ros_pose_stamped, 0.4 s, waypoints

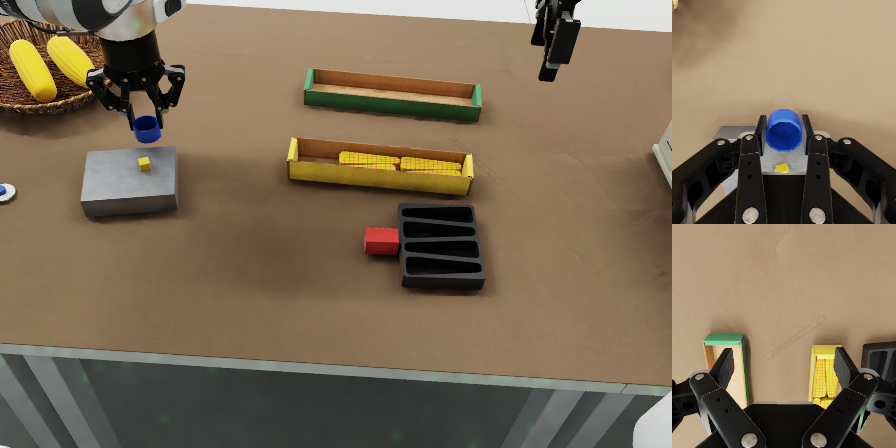R 568 -312 175, -1 0 -100, -100 6 1, 87. L 531 264 61, 1 0 -100, 16 -99 0, 38. Camera -246 -17 721, 66 -1 -75, 3 -100 4
right_pose: {position: {x: 0.5681, y: -0.3124, z: 0.1745}, orientation: {x: 0.684, y: -0.729, z: -0.004, w: 0.006}}
right_gripper: {position: 0.0874}
left_pose: {position: {x: 0.5306, y: 0.2645, z: 0.0606}, orientation: {x: -0.997, y: -0.083, z: -0.007, w: 0.002}}
left_gripper: {position: 0.0379}

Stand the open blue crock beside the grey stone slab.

right_pose: {position: {x: 0.5700, y: -0.3124, z: 0.1745}, orientation: {x: 0.685, y: -0.729, z: -0.001, w: 0.005}}
right_gripper: {position: 0.0876}
left_pose: {position: {x: 0.5289, y: 0.2679, z: 0.0333}, orientation: {x: -0.996, y: -0.084, z: -0.002, w: 0.002}}
left_gripper: {position: 0.0000}
